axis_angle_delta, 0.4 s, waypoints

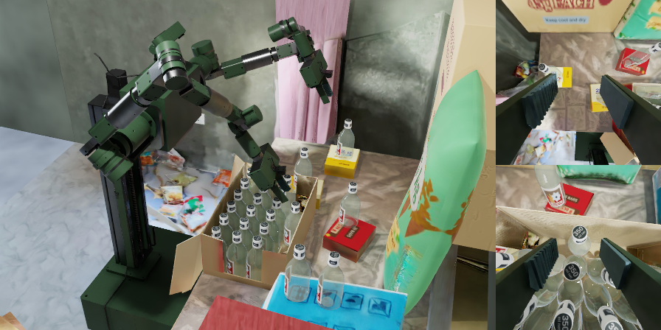R 484 -136 204, 56 9 -82, 16 -99 0, 52. L 517 254 367, 47 2 -88, 3 -100 0, 52. Camera 872 -1534 1303, -28 77 -56, 94 34 0

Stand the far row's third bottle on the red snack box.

right position: 3.2 0.4 -4.1; rotation: 0.86 -0.40 -0.31 0.2; gripper: 5.2
left position: -0.1 -0.2 -0.2; rotation: 0.42 -0.48 -0.77 0.4; gripper: 5.2
